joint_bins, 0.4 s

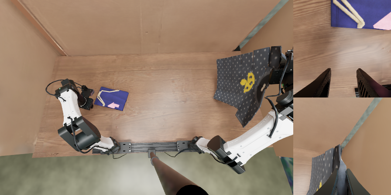R joints -48 84 122 -58 -29 -39, 302 -464 534, 91 -33 -27, -17 -86 48, 12. L joints 31 99 80 -72 -1 44, 259 416 135, -1 0 -100, -21 -98 0, 39. Camera 29 39 930, 33 0 -94, -2 -100 -1

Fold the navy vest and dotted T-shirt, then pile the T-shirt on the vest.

129 127 127 129 129 128 0 128 128 128 128 128 128 110
